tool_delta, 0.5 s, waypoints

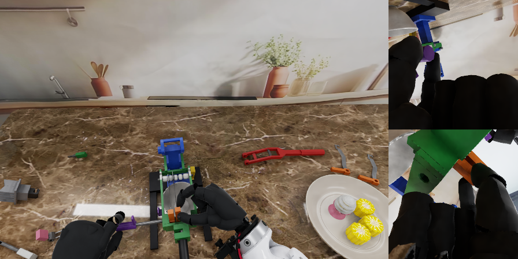R -34 481 213, -98 -13 -16, 16 -1 -99, 8, tips 14 -140 193, 19 -149 181, -25 -133 94, -8 -135 88, 8 -125 80. L -166 523 188, 64 57 51, -11 -59 80, 13, tips -1 138 196, 5 154 185, -23 131 94, -13 128 84, 4 124 76. Camera 625, 0 73 69, 100 0 0

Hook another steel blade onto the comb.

R499504503500500500492t500500500i500500500l500500500 L500500500501500501487t500500500i500500500
